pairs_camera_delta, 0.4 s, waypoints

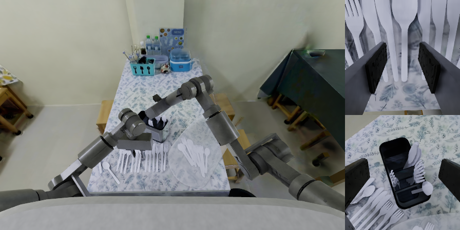R -90 -27 814, -45 17 88, 71 -53 47, 79. L -179 209 865, 0 66 75, 100 4 -3, 36. Base. Head 0 49. Camera 842, 0 -66 -75

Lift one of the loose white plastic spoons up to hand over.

R: position x=+0 y=+0 z=+0 grip=+1 | L: position x=-1 y=+7 z=+10 rotation rx=+0.1 ry=+0.0 rz=-0.4 grip=-17 | base forward=+0 left=+0 turn_left=+0.0 | head pan=+0.0 tilt=-0.1
